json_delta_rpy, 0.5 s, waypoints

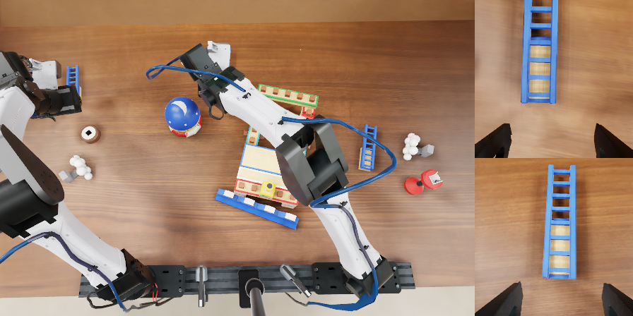R 518 64 62, 64 -4 -77, -6 -100 1, 56. L 454 473 64, 46 6 -88, 16 -99 1, 55. Camera 61 29 780, 30 -1 -95, -2 -100 0

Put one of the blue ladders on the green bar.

{"right": {"position": {"x": 0.2, "y": 0.2, "z": 0.2}, "rotation": {"roll": 0.0, "pitch": -0.1, "yaw": 0.1}}, "left": {"position": {"x": 8.4, "y": 14.0, "z": 1.3}, "rotation": {"roll": 0.9, "pitch": -1.6, "yaw": -0.8}, "grip": 0.60}}
